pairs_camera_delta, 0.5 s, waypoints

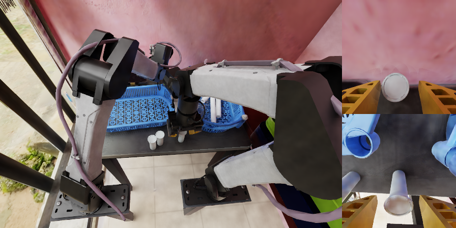R 41 65 547, -4 61 79, 98 -11 14, 51. L -71 -226 758, -14 -37 92, 99 -5 13, 45. Camera 494, 5 -60 -80

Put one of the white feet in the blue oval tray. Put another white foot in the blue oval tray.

R: position x=+0 y=-1 z=+1 rotation rx=+0.1 ry=-0.3 rz=+0.3 grip=-31 | L: position x=-2 y=-1 z=+0 rotation rx=+0.2 ry=-0.1 rz=-0.2 grip=-25
